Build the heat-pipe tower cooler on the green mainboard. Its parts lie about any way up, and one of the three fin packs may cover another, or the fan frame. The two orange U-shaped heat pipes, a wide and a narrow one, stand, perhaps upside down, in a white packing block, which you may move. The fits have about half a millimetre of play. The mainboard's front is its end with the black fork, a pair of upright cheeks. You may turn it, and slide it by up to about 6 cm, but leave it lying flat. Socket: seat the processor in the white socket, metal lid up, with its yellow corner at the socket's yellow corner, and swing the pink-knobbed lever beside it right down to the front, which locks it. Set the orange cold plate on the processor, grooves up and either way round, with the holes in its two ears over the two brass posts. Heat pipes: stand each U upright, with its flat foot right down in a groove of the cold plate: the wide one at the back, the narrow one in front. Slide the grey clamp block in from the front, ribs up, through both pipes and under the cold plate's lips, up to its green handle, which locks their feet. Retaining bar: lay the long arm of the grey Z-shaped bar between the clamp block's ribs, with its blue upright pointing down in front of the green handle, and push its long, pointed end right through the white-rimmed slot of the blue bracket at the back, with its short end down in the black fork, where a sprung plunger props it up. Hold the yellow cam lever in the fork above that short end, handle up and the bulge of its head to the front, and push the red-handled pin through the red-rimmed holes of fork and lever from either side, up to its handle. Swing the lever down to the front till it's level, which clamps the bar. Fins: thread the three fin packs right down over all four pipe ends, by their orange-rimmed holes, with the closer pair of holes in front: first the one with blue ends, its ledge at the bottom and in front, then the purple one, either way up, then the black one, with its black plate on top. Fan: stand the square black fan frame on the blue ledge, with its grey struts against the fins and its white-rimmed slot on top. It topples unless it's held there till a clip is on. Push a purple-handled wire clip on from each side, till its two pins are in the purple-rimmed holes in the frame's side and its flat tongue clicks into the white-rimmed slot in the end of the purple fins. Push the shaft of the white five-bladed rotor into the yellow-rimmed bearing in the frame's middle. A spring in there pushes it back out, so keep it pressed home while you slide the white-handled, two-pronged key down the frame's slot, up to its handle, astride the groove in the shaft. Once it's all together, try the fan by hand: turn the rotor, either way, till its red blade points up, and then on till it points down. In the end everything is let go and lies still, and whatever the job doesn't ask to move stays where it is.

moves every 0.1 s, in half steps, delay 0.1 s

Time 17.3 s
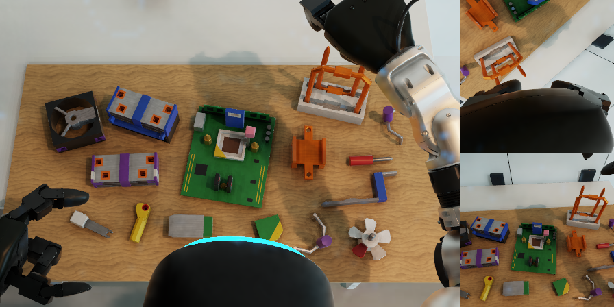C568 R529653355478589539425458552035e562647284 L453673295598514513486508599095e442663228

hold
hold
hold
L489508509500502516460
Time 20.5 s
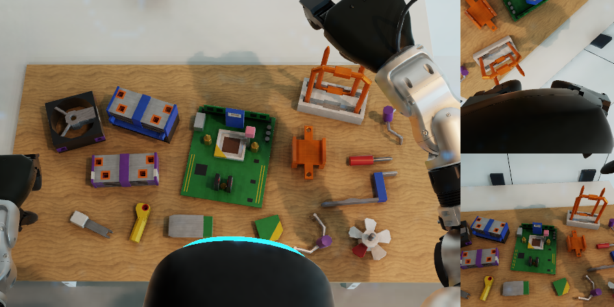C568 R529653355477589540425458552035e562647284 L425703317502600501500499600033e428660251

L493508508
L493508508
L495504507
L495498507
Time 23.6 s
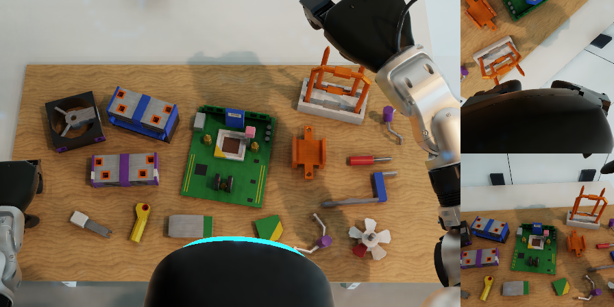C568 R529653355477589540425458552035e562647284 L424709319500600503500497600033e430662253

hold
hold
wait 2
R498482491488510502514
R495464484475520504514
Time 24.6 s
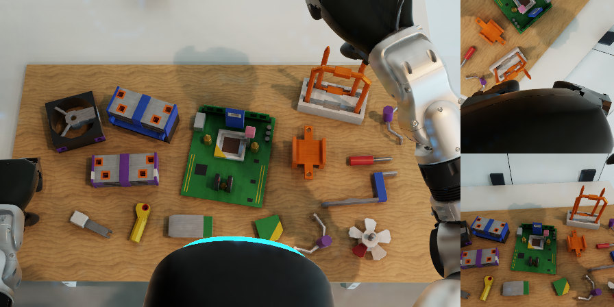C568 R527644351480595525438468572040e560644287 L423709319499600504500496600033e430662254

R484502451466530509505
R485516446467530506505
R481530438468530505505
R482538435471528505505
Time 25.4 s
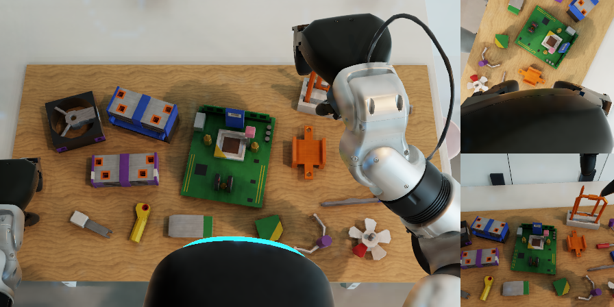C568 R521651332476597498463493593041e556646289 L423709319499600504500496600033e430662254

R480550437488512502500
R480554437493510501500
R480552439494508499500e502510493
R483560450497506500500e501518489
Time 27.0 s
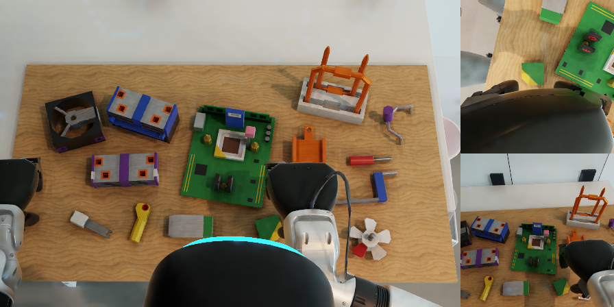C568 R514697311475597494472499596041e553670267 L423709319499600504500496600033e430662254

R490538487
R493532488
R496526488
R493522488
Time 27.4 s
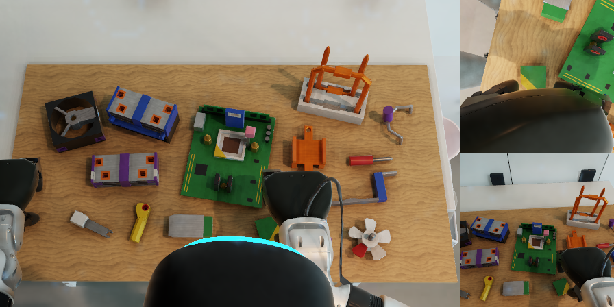C568 R513702310475597494472499596041e552671265 L423709319499600504500496600033e430662254

R490522487
R490522487
R490524487
R493520488
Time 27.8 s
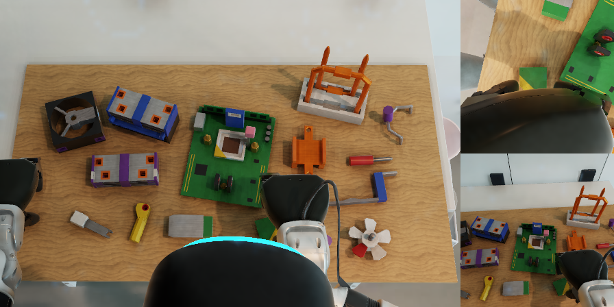C568 R513705310475597494472498596041e551672263 L423709319499600504500496600033e430662254

R493514488
R494508487
R494506487
R494506487
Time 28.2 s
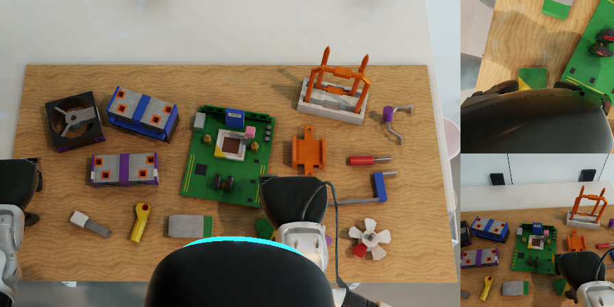C568 R512706310475597494472498596041e551673263 L424709319499600504500496600033e430662254

R494506487
R493504491
R495502494
hold
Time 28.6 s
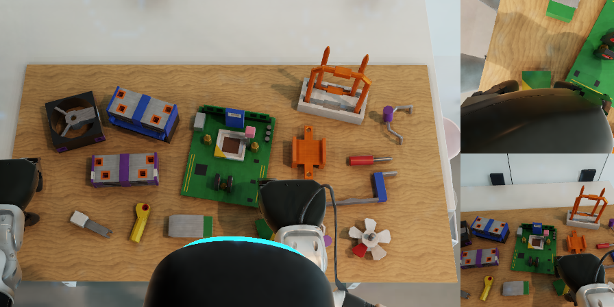C568 R512707309475597493471500596041e550673262 L424709319499600504500496600033e430662254

hold
hold
hold
R498506501
R498512501
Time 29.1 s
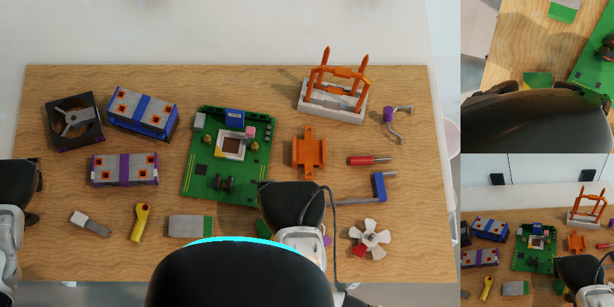C568 R512707309475597493471499596041e550673262 L424709319499600504500496600033e430662254

R500512500
R500514500
R497516500
R499514498
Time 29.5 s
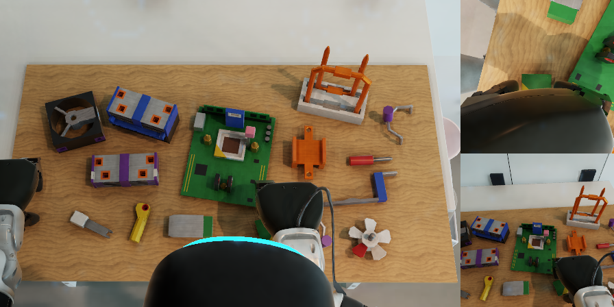C568 R511708309475597494470499595041e550673261 L424709319499600504500496600033e430662254

R502510499497502500460
R500504500497502500460
R500504500497502500470
R502504499497502500470
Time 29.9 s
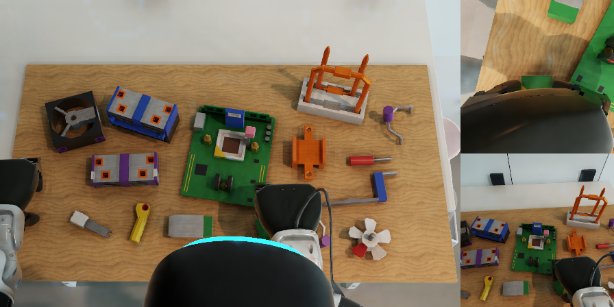C568 R511709309475597493471499596035e549674261 L424709319499600504500496600033e430662254

R502504499497500500470
hold
hold
hold
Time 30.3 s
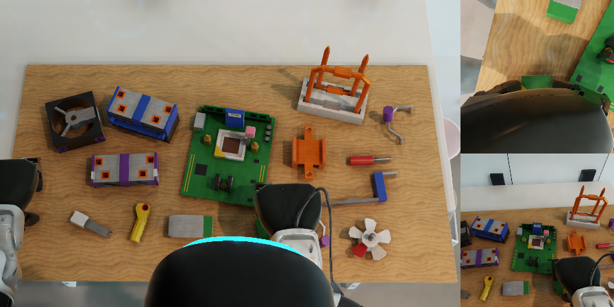C568 R511709309475597493471499596035e549674262 L424709319499600504500496600033e430662254

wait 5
R502488499
R502476499
R499454480491494505490
R500440464486488511490
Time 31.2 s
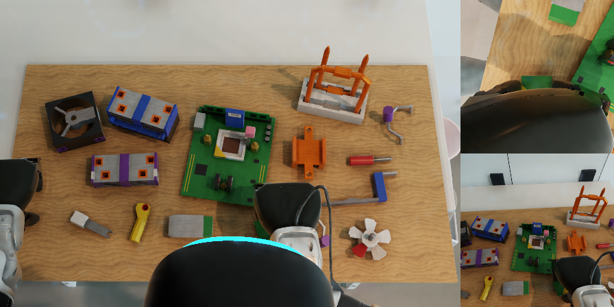C568 R511707308475596490470503595035e550673262 L424709319499600504500496600033e430662254

R496456444477482519490
R490478436472478522490
R490494433467476523490
R492498435469478525490
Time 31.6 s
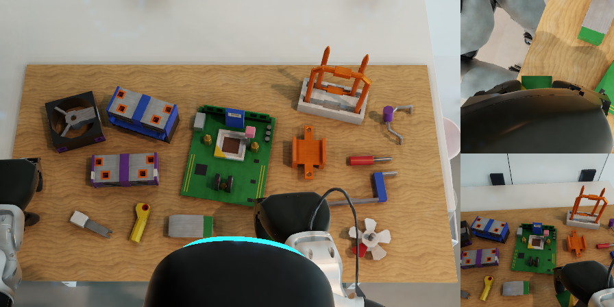C568 R511702298468591473460514591035e556671261 L424709319499600504500496600033e430662254

R491494438470480529490
R489490442471484534490
R488484450473488537490
R487482454476490540490
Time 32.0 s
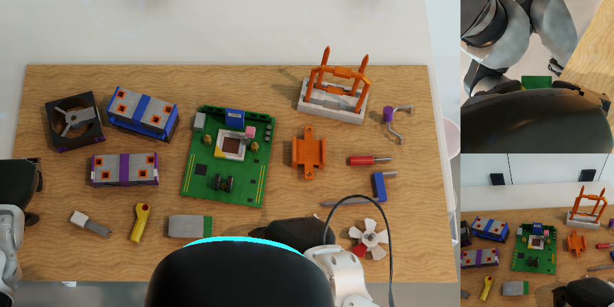C568 R510702285456574450447524581035e561669253 L424709319499600504500496600033e430662254

R487476462477496542490
R488472466478498543490
R490470472481502543490
R493472475481506543490
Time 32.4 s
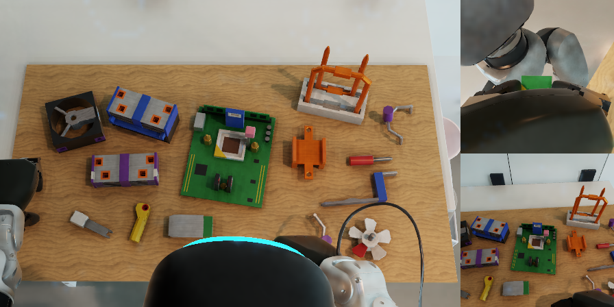C568 R508699279443557441441522578035e563667247 L424709319499600504500496600032e430662254

R493470482481510543490
R496468485482512542490
R498468491481516541490
R499466496483520539490
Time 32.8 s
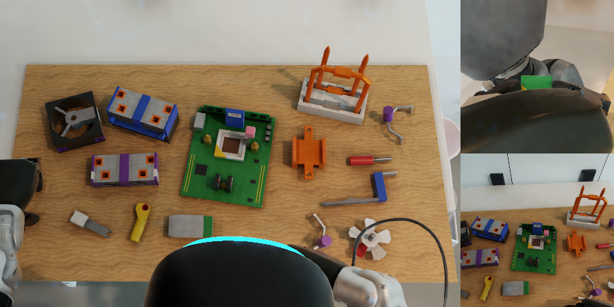C568 R507694276428534439441517579035e564666240 L424709319499600504500496600032e430662254

R501466502483522539490
R502464503483524539490
R503464507484526538490
R505464509484528538490
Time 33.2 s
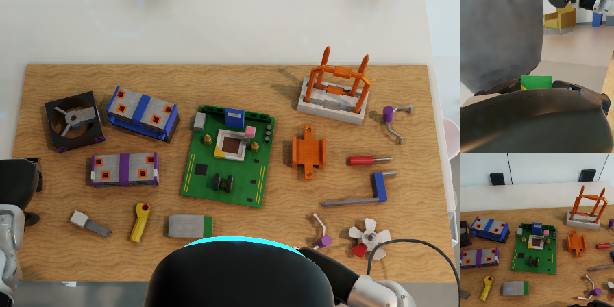C568 R507688276414507449451513586035e561666234 L424709319499600504500496600032e430662254

R506466513485530535490
R510468515485532535490
R512468518483532534490
R513470520484534531490
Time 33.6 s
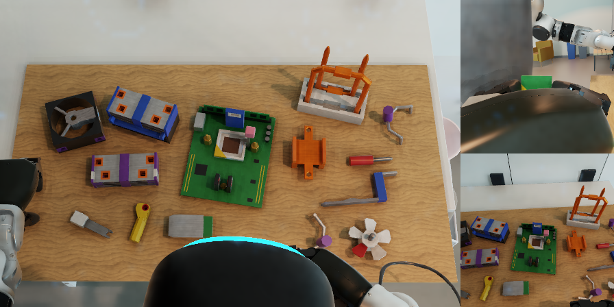C568 R509684279407488464463512592035e559666229 L424709319499600504500496600032e430662254

R516472523482534529490
R517476522481536528490
R520476525483536527490
R521478527483538527490
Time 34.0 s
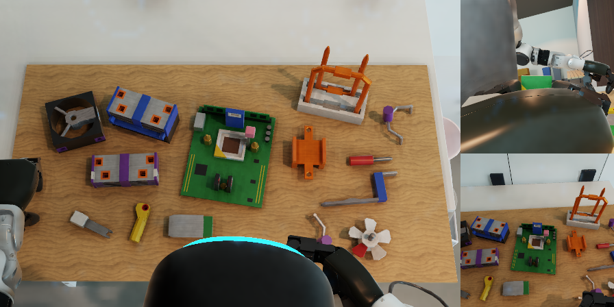C568 R511680283405471487481517597035e555666225 L424709319499600504500496600032e430662254

R524478530483538524490
R525480528482538522490
R527482530482538522490
R525484531482538522490
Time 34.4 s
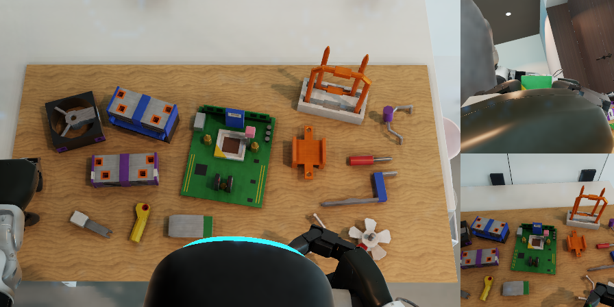C568 R517677290411458516504527596035e550667222 L424709319499600504500496600032e430662254

R525484531481536521490
R523486525484532518490
R517488518487524516490
R513490513489520512490
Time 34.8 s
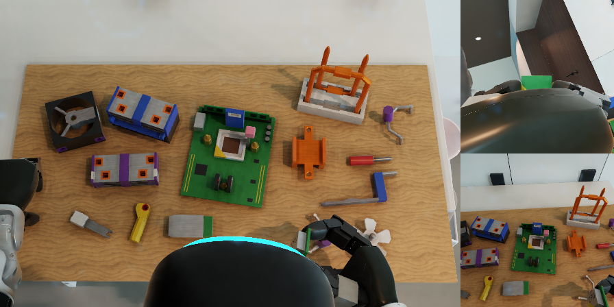C568 R521676295421452538521537591035e546668222 L424709319499600504500496600032e430662254

R512490511490516510490e496498495
R509490511492516512490
R507490509492514512490
R506490508493514511490
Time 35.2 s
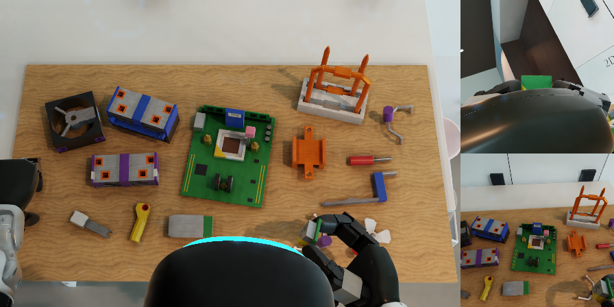C568 R523675298427451548528543586035e544668222 L424709319499600504500496600032e430662254

R505492506495512509490
R503492507495510509490
R501494502495506507490
R499494498
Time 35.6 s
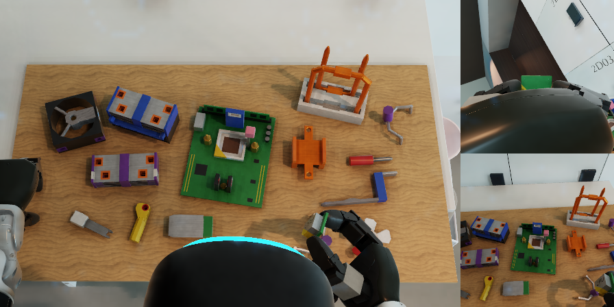C568 R525675300432451555533547582035e542669222 L424709319499600504500496600032e430662254

R498492497
R495494497
R495494497
R495494497
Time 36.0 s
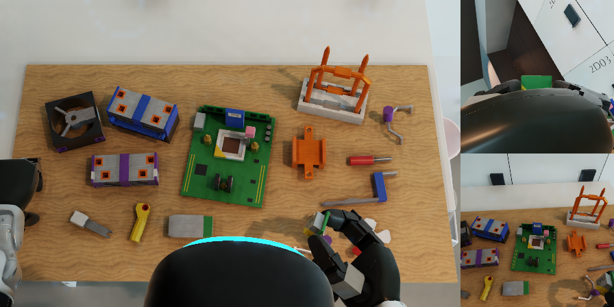C568 R525674300433451556533547582035e542669222 L424709319499600504500496600032e430662254

R495496497
R498498497
hold
hold
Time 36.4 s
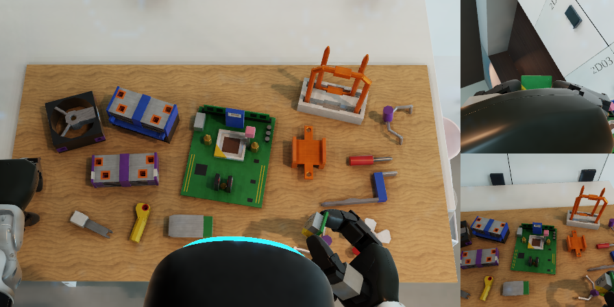C568 R525674300433450555532547582035e542669222 L424709319499600504500496600032e430662254

hold
hold
L500486500
L500472500
L525450493507510492500
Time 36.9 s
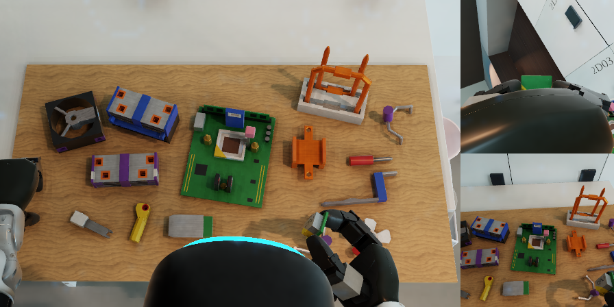C568 R525674300433450555532547582035e542669221 L424707319499600503501497600032e429661252

L548432490512518486500
L568436486517526479524
L577444490520530477524
L556464493515522483518
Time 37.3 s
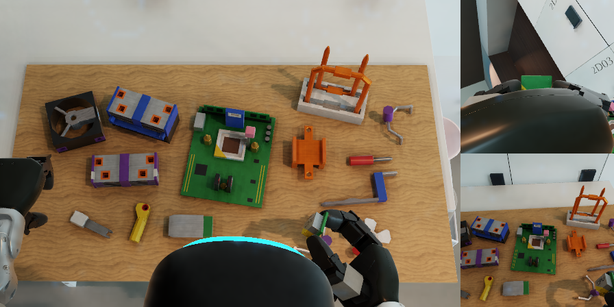C568 R525674300433450555532547582035e542669221 L432699316508599509510490599037e428659248

L556466493515522483512
L564466490515524480509
L552474489513520482507
L555472489513522482506
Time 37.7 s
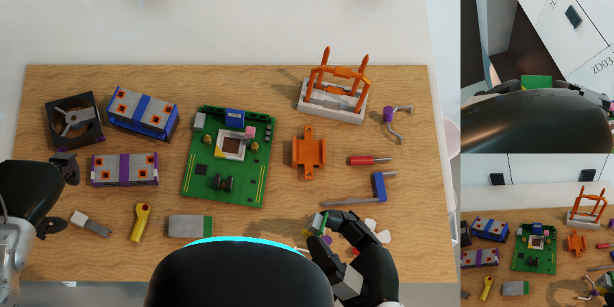C568 R525674299433450555532547582035e542669221 L443693314522596516524479595047e428658244

L564470487514524479505
L557474488512520483505
L558474487513522482500
L566472483514526479500
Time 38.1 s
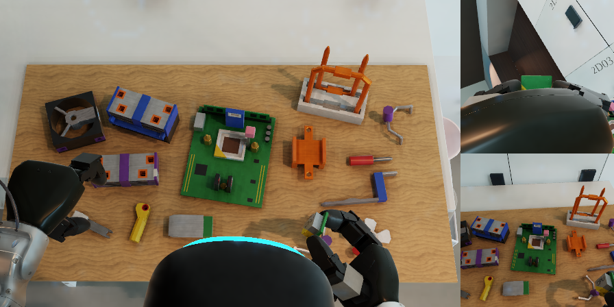C568 R525674299433450555532547582035e542669221 L452689313532592520533469589048e429658242

L556478483511522481500
L560476483509522480500
L567474482513526477500
L559478484511522481500
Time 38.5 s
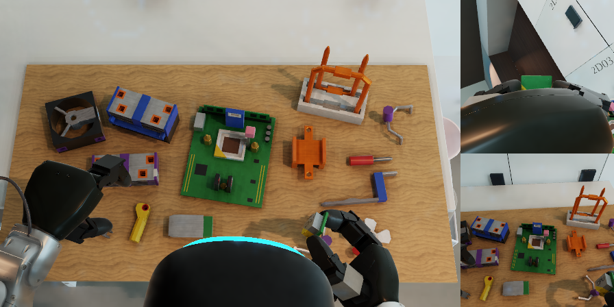C568 R525674299433450555532547582035e542669221 L462684311545587521541459581048e429659242

L562476481511524481500
L569472481513526477500
L559476484511522481500
L562476481509522480500
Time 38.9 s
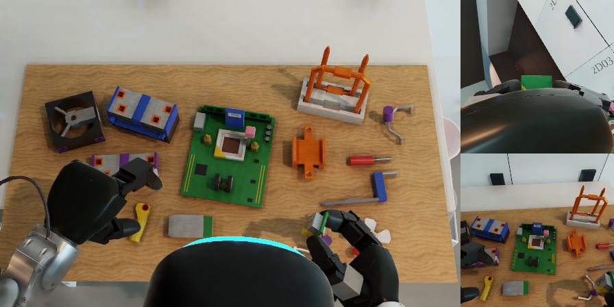C568 R525674299433450555532547582035e542669221 L472680309557580521547448572048e431661243

L569474478511526478500
L559478481511522481500
L561478480511524481500
L568474479512526480500
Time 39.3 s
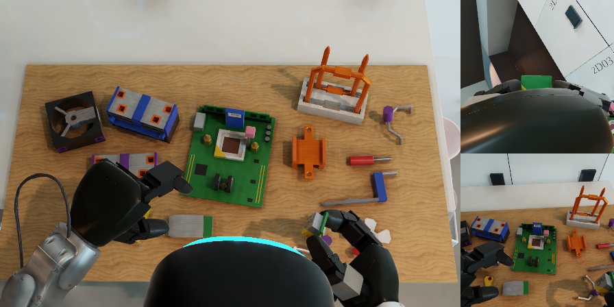C568 R525674299433450555532547582035e542669221 L480677307566573519549440563048e432663245

L558478479509524483500
L559480478509524483500
L568476476511528478500
L556480481508522481500
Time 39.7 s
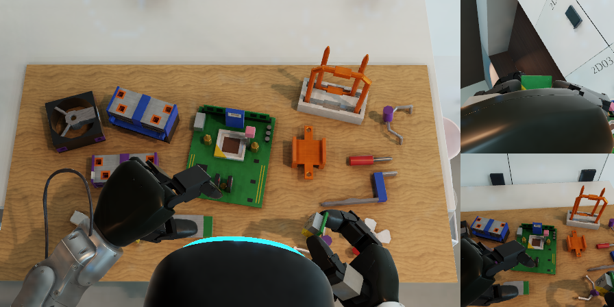C568 R525674299433450555532547582035e542669221 L492671305576563514550428548048e436667249

L559482478508524484500
L568478476509526480500
L561480480509524483500
L555494479504518486500
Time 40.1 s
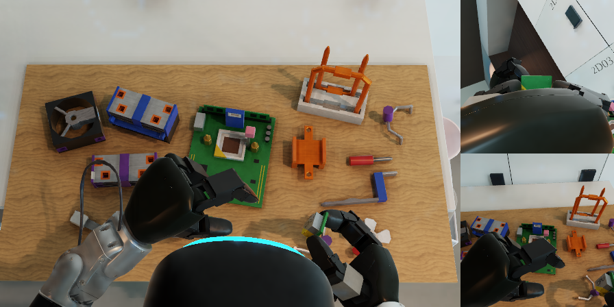C568 R525674299433450555532547582035e542669221 L501668303583555509548421538048e439670254

L553500483503514490500
L554502485503514490500
L544504485502512493500
L537502486502510493500
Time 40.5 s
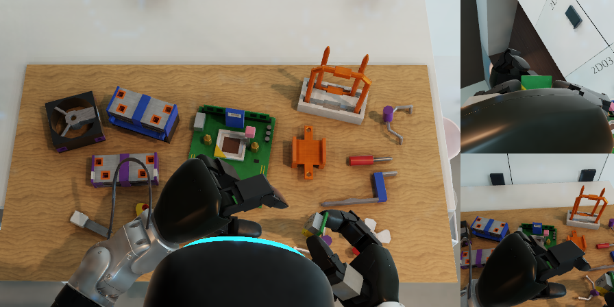C568 R525674299433450555532547582035e542669221 L509668302586551504547418532048e444673257

L531500488502508493500
L524498488501508494500
L520500489499506496500
L520502489499504496500
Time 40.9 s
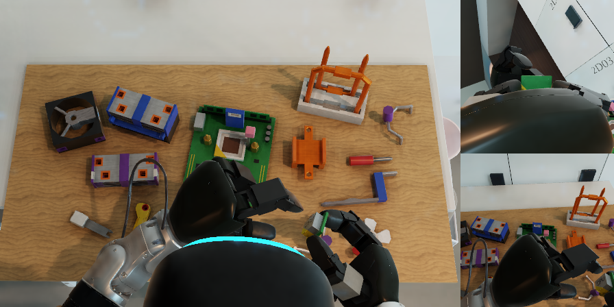C568 R525674299433450555532547582035e542669221 L513669301587549503546416530048e447674259

L520502489
L521504491
L521504491
L517500492
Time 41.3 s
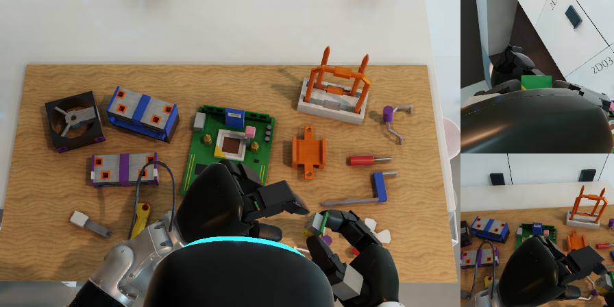C568 R525674299433450555532547582035e542669221 L515670301587549503546416530048e448675259

L511498491
L508496491
L508494491
L510494490
L510494490
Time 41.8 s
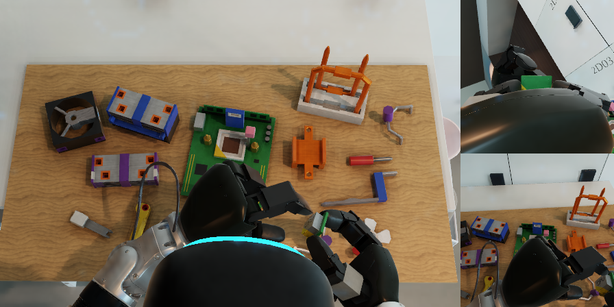C568 R525674299433450555532547582035e542669221 L516670301587549502546416530048e449675259

L507494492
L503496495
L503496498
hold
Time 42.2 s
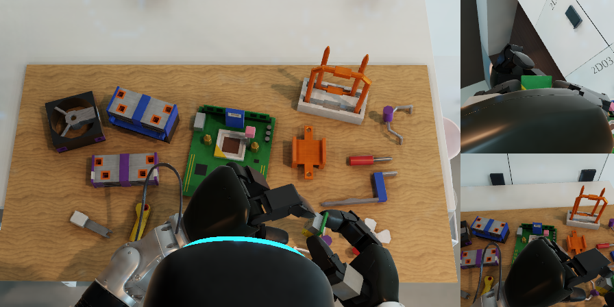C568 R525674299433450555532547582035e542669221 L517670300588548501546416529048e449675259

hold
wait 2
L504504499
L510506500
L513508500
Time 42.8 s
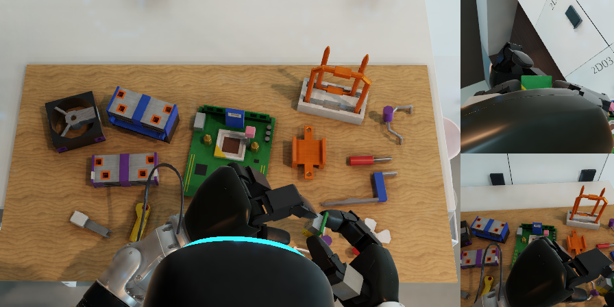C568 R525674299433450555532547582035e542669221 L518670299588547501545415529048e450675259

L513512500
L510510500
L511510501
L511510501
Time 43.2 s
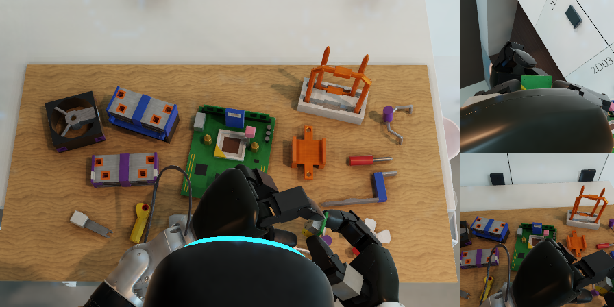C568 R525674299433450555532547582035e542669221 L520671299588547501545416529048e452676259

L508510501
L504508502501500502460
L501504502501500502460
L501502502500500500461
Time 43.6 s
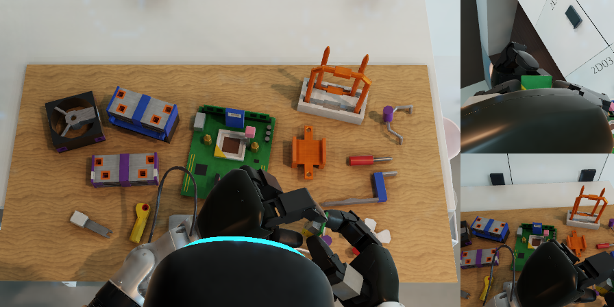C568 R525674300433450555532547582035e542669221 L521672300588548501545416529027e452676259

L502502499500500500476
L502500499502500499480
L502500499502500499480
L502500499500500500480
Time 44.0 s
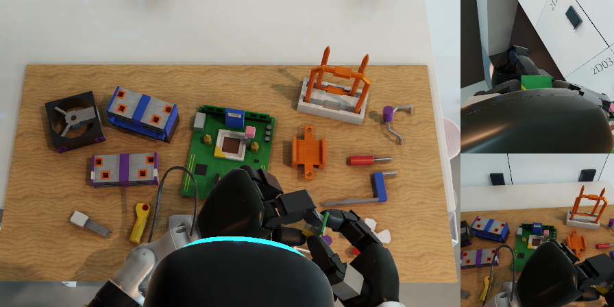C568 R525673300433450555532547582035e542669221 L521672300588548501545416529025e452676259

hold
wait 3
R498500501500500500526
R500500500500500500526
R500500500500500500521
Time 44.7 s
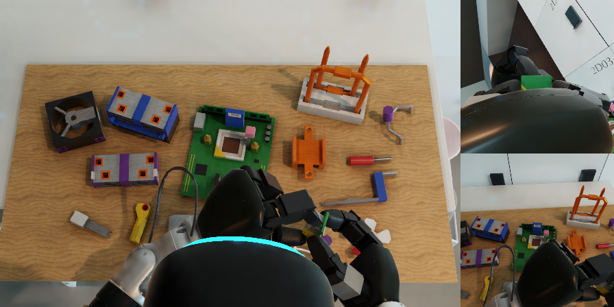C568 R524674299433450555532547582038e542669221 L521672300588547501545416529025e453676259

R501498502503500500513
R501498502502500499509
R501500502502502499507
R503500500502502499506
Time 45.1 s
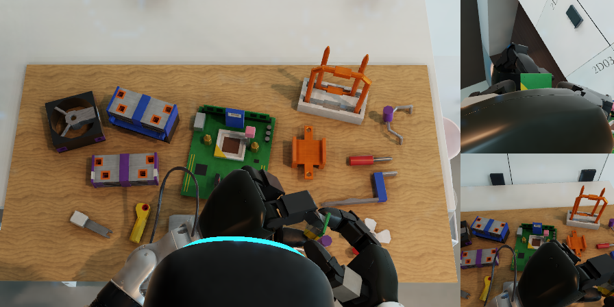C568 R524674299433450555532547582048e542669221 L521672299588547501545416529025e453676259

R501500502502500499506
R500500500500500500505
R505506496498500501505
R511508491500500500505
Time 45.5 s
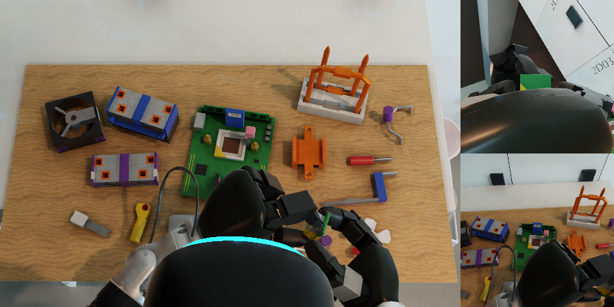C568 R524674299433450555532547582049e542668221 L521672299588547501545416529025e453676259

R519514485500500500505
R525516483500500500505
R525516483500500500505
R517510489502500499505
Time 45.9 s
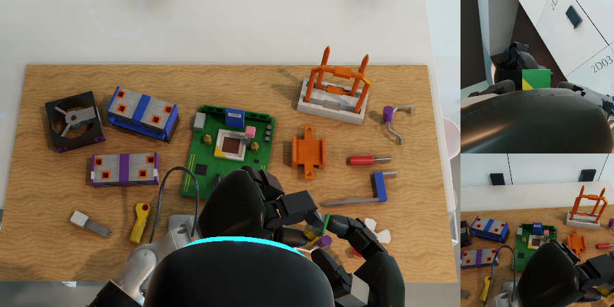C568 R527676297433449554531547582049e543667220 L521672299588547501545416529025e453676259

R514508492
R514510492
R515512490
R515510490
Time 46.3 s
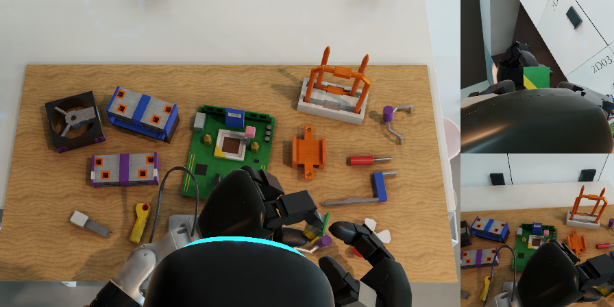C568 R529677295433449554531547583050e543666219 L521672299588547501545416529025e453676259

R515510490
R515510490
R511506494
R507504497
